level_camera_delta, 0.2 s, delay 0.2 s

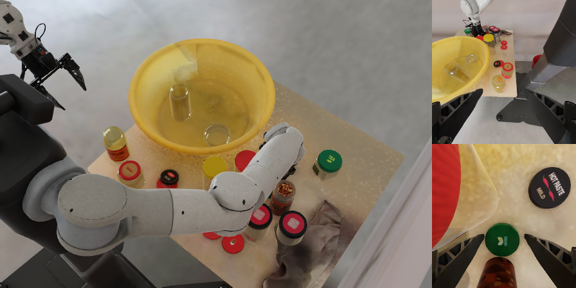R 175 1229 600, -6 100 2, 88 5 48, 81. L -410 970 755, 54 74 -39, -59 0 -81, 81. Camera 1248, 0 85 52, 100 0 0

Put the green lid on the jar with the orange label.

R500503500500500500501 L500500500500500500501
